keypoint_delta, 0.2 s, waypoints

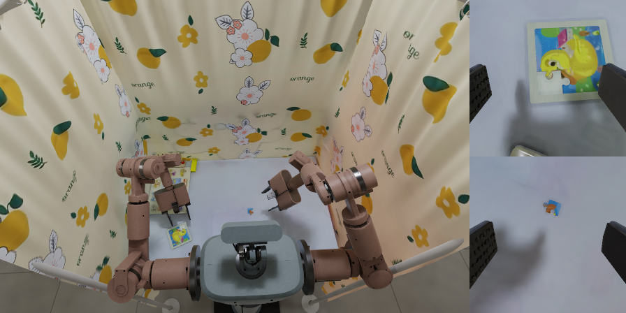R 129 1102 505, -44 90 5, -31 -20 93, 82. L -304 1219 458, 19 81 -55, -93 -3 -37, 82. Camera 1288, -2 82 57, 100 3 0

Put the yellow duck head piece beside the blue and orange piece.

R500500500 L504503494496502503500498495
